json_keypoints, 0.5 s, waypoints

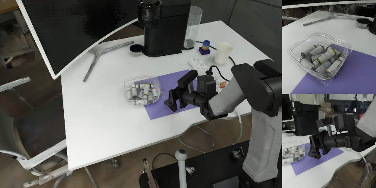R 442 56 68, 82 44 -36, 47 -88 -1, 73. Camera -59 345 719, 65 -19 -74, -29 -96 -1
{"arm": {"points": [343.6, 3.4, 110.2, 420.6, 97.3, 67.8, 464.2, 15.6, 67.3]}}

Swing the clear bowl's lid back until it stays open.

{"arm": {"points": [348.5, 11.8, 99.4, 424.2, 106.8, 56.5, 468.7, 24.7, 55.1]}}
